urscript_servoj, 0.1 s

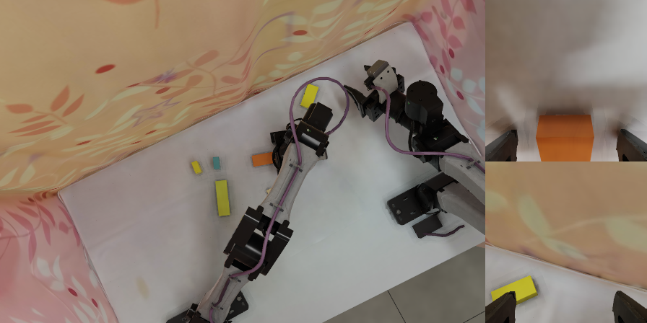R joints 1 62 20 13 -14 -7, 325 -264 144, 85 25 -47, 28 -96 0, 60. L joints -57 139 111 -69 -9 51, 259 -36 15, 6 19 -98, -95 31 0, 60. Camera 221 89 1227, 6 -3 -100, -47 -88 0
servoj([0.0206, 1.0775, 0.3484, 0.2263, -0.2362, -0.1254]) # right
rq_move(85) # right
servoj([-0.9928, 2.4284, 1.9292, -1.2050, -0.1572, 0.8888]) # left
rq_move(84) # left

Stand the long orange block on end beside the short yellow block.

servoj([0.0323, 1.0493, 0.4134, 0.0235, -0.2224, -0.1566]) # right
rq_move(84) # right
servoj([-0.9916, 2.4363, 1.9468, -1.2217, -0.1541, 0.8905]) # left
rq_move(199) # left
